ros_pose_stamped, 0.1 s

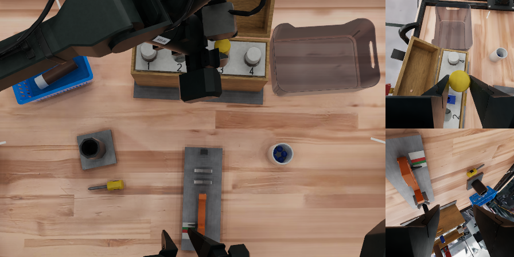R -104 28 127, 60 37 -71, -2 89 45, 44. L 201 -42 208, 4 -59 -81, -100 -8 1, 26. Camera 2 1 858, 11 0 -99, 0 -100 0
right_pose: {position: {x: -0.1039, y: 0.0275, z: 0.1267}, orientation: {x: 0.063, y: 0.921, z: 0.224, w: 0.311}}
right_gripper: {position: 0.0439}
left_pose: {position: {x: 0.2010, y: -0.0425, z: 0.2079}, orientation: {x: 0.700, y: -0.643, z: 0.225, w: 0.215}}
left_gripper: {position: 0.0258}

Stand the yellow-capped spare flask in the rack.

right_pose: {position: {x: -0.1039, y: 0.0274, z: 0.1266}, orientation: {x: 0.063, y: 0.922, z: 0.224, w: 0.311}}
right_gripper: {position: 0.0443}
left_pose: {position: {x: 0.2052, y: -0.0453, z: 0.2056}, orientation: {x: 0.700, y: -0.645, z: 0.224, w: 0.211}}
left_gripper: {position: 0.0000}
